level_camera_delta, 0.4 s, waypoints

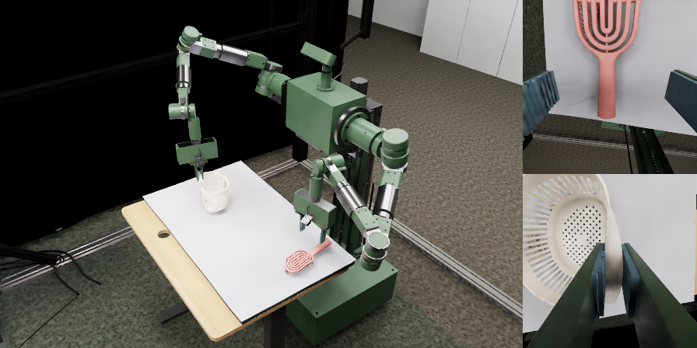R -247 1133 1639, 3 100 -9, -94 0 -35, 11. L 182 1177 1345, 0 100 -1, -71 0 71, 86. Camera 1291, 0 56 83, 100 0 0

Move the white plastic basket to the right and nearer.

R500508499499500500489
